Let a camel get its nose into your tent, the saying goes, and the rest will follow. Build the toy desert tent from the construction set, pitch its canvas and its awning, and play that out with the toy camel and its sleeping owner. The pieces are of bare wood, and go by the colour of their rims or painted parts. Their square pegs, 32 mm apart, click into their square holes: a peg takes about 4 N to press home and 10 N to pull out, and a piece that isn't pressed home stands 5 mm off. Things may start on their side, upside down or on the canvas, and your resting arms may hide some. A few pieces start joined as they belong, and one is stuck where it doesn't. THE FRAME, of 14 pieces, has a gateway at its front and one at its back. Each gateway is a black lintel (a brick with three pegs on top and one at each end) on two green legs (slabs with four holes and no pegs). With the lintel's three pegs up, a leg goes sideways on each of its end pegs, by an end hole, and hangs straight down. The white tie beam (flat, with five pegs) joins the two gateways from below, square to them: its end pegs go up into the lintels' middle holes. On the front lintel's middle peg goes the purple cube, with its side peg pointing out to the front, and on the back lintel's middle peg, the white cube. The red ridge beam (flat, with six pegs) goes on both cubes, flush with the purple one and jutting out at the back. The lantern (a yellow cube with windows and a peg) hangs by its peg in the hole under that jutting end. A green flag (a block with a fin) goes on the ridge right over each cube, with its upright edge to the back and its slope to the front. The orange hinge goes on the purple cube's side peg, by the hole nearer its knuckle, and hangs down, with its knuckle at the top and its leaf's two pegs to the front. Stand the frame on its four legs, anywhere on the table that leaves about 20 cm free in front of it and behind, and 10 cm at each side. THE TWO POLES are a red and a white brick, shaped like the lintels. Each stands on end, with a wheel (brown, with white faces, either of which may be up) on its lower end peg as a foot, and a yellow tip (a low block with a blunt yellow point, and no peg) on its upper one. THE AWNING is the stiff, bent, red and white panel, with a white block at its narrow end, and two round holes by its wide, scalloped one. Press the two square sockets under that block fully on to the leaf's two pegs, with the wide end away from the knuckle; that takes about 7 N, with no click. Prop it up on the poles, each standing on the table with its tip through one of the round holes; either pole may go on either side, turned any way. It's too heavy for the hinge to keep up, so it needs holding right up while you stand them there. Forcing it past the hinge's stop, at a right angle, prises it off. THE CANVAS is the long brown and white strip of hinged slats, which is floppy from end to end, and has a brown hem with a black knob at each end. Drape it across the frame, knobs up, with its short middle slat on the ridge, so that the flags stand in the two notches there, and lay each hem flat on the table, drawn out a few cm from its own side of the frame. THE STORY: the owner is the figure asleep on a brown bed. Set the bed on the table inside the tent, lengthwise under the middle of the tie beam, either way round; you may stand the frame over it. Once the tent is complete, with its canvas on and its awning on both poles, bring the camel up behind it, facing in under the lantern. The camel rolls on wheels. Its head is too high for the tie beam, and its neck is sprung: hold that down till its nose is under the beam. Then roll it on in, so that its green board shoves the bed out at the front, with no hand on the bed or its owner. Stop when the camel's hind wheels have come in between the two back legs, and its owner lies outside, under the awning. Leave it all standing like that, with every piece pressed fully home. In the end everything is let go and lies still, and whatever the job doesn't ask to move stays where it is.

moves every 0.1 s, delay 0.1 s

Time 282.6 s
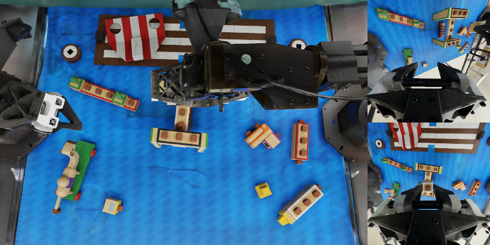C578 R501617288491598520600509501030 L446617274545588490588453487059

R488495456500508499490
R490498461501507499490
R493507471501505498490
R496513479501503498490
R497511488
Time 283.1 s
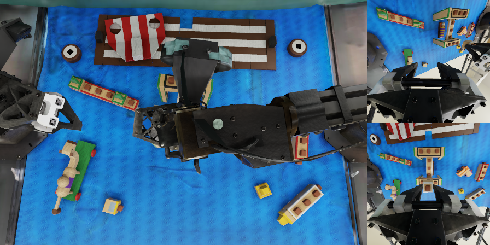C578 R498621274497598521599505490030 L446617274545588490588453487059

R499509493501500499490
R500510495
R501512496
R501509496
R501507496501499499490
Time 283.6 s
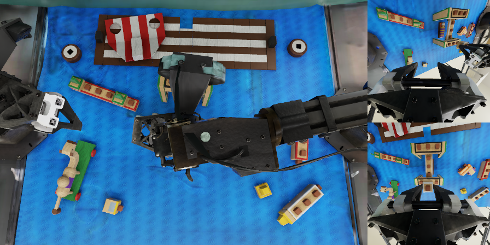C578 R497626274498598522599505489030 L446617274545588490588453487059

R501506496
R501507496501499498490
R501507495
R502507495501499497490
R502503495
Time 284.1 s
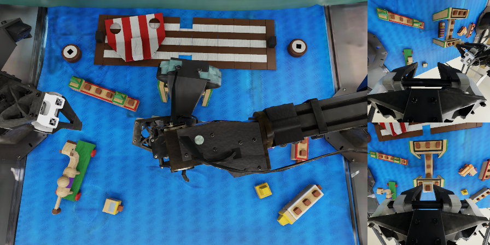C578 R497630274500597522599502489030 L446617274545588490588453487059

R502501495
R501498496
R501498496
R501497495
R501496495
R501496495
R501496496
R501496495
R501496497
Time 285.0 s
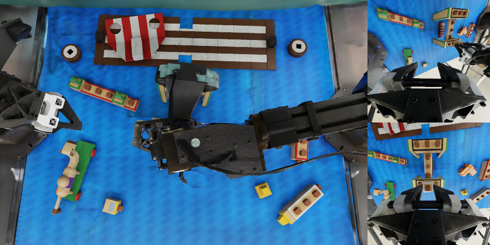C578 R497631273502597523599501489030 L446617274545588490588453487059

R500496498
R500496499
R500496499
R500496499
R500497499
R500497499
R499496500
R500497500
R499497500
R499496499
R499497500
R499497500
R499497500
R499497500
R499497500
R499497500
R500498500
R500498500
hold
R499499500
R499501501
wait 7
R500503501
R500505500500500499490
R501508500501500498490
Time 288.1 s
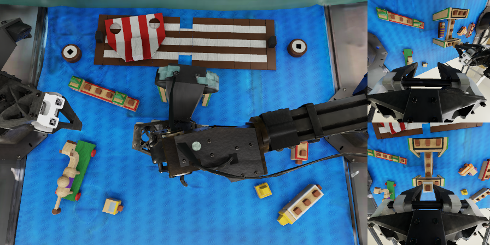C578 R497631272500597523599502490031 L446617274545588490588453487059

R501510500501500497490
R501511500501500497490
R501510500
R500509499
R501509499
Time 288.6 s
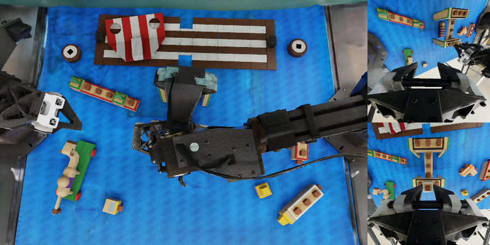C578 R497632273502597524599501490031 L446617274545588490588453487059

R501508499
R501508499
R501506499
R501506499
R501506499
R501506499
R501505499
R501503499
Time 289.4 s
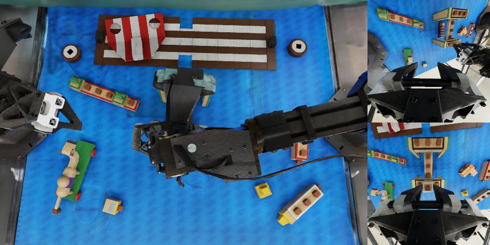C578 R496633273502597524599500490031 L446617274545588490588453487059

R501502499
R501503499
R501502499
R501502499
R501502499
R501503499
R501502499
R501502499
R501502499
R502506499
R501508499500500498490
R502510499
R503513499500500496490
R503511499500500496490
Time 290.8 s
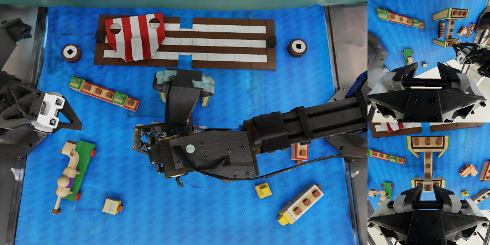C578 R497634273503597524599499490031 L446617274545588490588453487059

R503513499500500496490
R503513499500500497490
R503513499500500497490
R503513499500500496490
R503512499500500497490
R502506499500500498490
R500500499499500500490
R500500499
R501500499
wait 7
R500500500500500500529 L505507511502496503484
R500500500500500500529 L509515522505493506484
R499490497500500500525 L513519532507490507491
R498479495500500500506 L515518536507490507500
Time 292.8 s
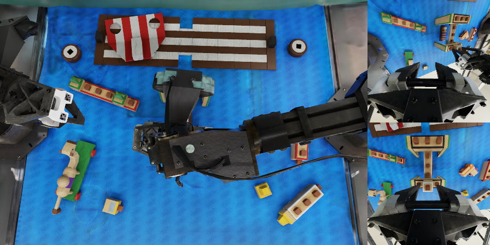C578 R497634273504597524599499490058 L448621280541591497591459491044

R497474493 L513513531506492506500
R500470492500498503500 L513512532506492506500
R503466493499497504500 L513513533506492506500
R505460494499497506500 L514514535506492507500
R512463496499496506500 L514515536505492507500
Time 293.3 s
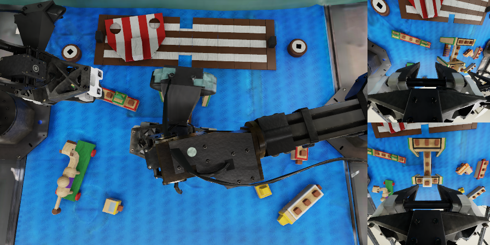C578 R498625271503597523600499491059 L454629294529595510596471500043

R519471498500494505500 L514514537505493507500
R523480499500492503500 L513514537505493507500
R525488500501491503500 L513514537505494507500
R526493502501491503500 L514515536505495507500
R526495501501490503500 L513514536505495507500
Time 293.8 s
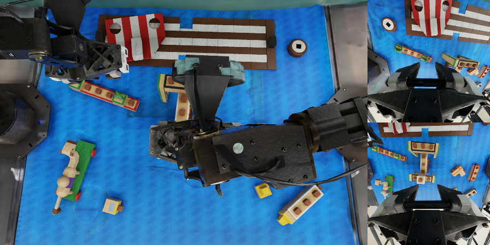C578 R507619270498597523600502501059 L459638310515597519598483507043

R527498502501490502500 L514514537504495506500
R528500501501490502500 L514514537504496505500
R528502501501490502500 L513513537504496505500
R530505501501489502500 L512514536504497505500
R532508501501488502500 L513514537504498505500
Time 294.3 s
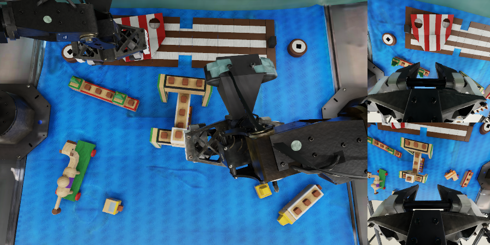C578 R519621271493597522599504515059 L464646325503597524599494513043

R528508501501488502500 L511512533504498504500
R530511502501488502500 L509511528504498502500
R533514502500487502500 L508512523503499501500
R528512501500488502500 L506509517
R528514501501488503500 L502509511501499500500
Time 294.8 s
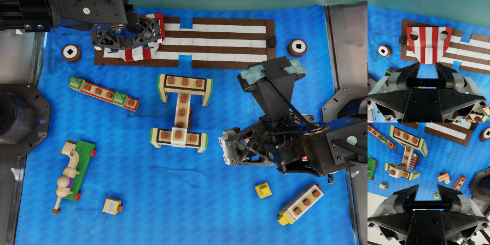C578 R532626272486597520595507532059 L468655336497596527599499514043

R531519501501487502500 L499510507
R530519501501487502500 L498509504
R530521501501487501500 L497504503
R530524501501487501500 L495501501
R530526501501486501500 L495499501
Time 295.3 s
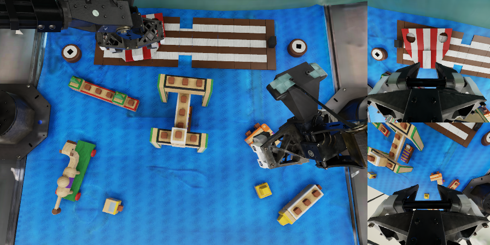C578 R546635273480596517587509548059 L468658337498596528599498514043

R528529502502487499500 L495497501
R527533502502488497500 L495496501
R525533501503489495500 L496495501
R516523501502492496500 L496495501
R510521501502494496500 L497494501
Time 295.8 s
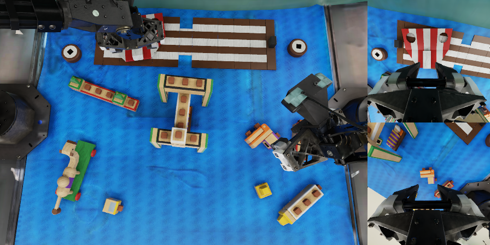C578 R556645273480597515579507561059 L468658337498596528599499514043

R507522501503496496500 L497493501501499498500
R507523501503496495500 L498493501
R506521501503496495500 L498492502
R504516501502498496500 L497492501
R503514501502498497500 L497492501
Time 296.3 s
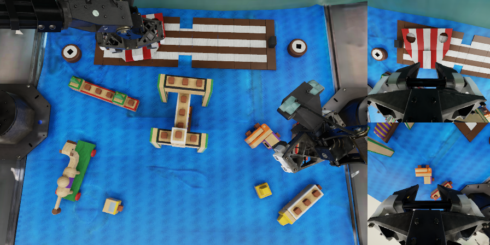C578 R559653273483597516577502564059 L468658337498596528599499514043

R502513501502498498500 L497492501
R502513502502499498500 L497492501
R501513501 L497492501
R501513501 L498492501
R502512502 L497492501
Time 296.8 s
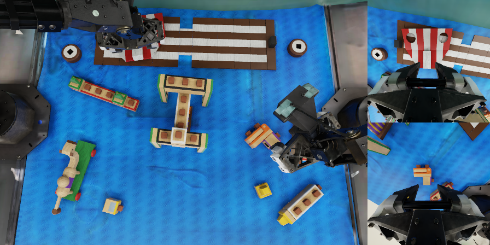C578 R559657274484597517576501565059 L468658337498596528599499514043

R501508501 L497492501
R502506502 L497492501
R502505502 L497492501
R502505501 L497492501
R502505501 L497492502
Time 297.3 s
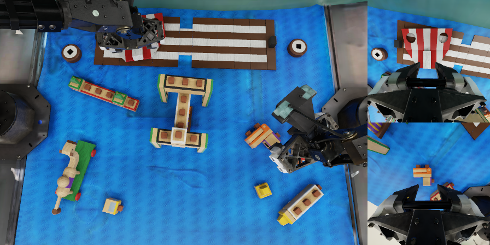C578 R559657274484597517576501565059 L468658338498596528599498514043

R502505502 L497494501
R502505502 L497497501
R502505502 L498498500
R501504501 L498498500
R501504501 L499497500
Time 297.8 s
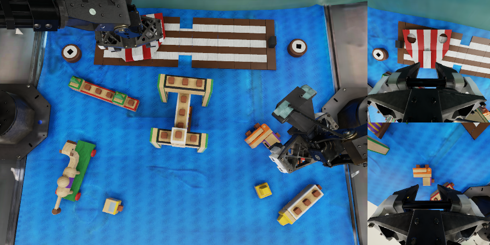C578 R559658274484597517576501565059 L468657338499596528599497514043

R501503501 L498498500
R501503501 L499497500
R501503501 L498498500
R501502501 L499497500
R501502501 L498498500
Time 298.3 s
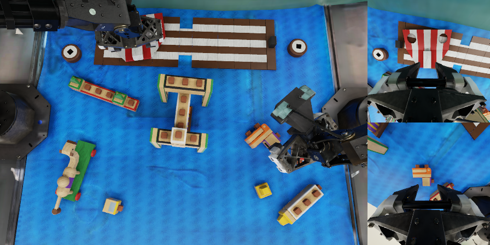C578 R559658274485597518576500565059 L468657338498596528599497514043

L499497500
R501502501 L499497500
R501502501 L499497500
R501502501 L498498500
L499497500
L499498501
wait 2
R498508502 L498507502
R497515503 L498514505
R497516503 L498516505
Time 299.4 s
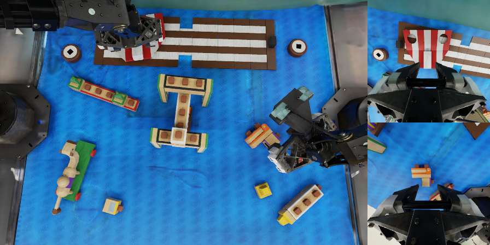C578 R559661274485597518575499566059 L468658338500596529599496514043

R497514504 L498518505
R498513504 L497518503
R499511504 L498516503
R498509503 L498514502
R499506503 L498511501
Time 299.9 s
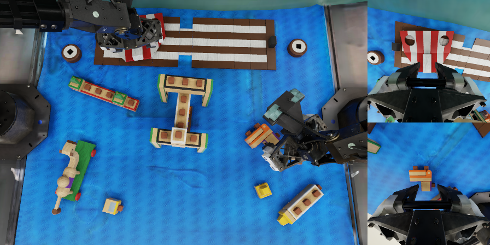C578 R558667275485597518575499566059 L468663340500596529599496514043

R500506502 L497512501
R500507502 L497512502
R499509503 L497513502
R499505503 L497511501
R500502503 L498508500
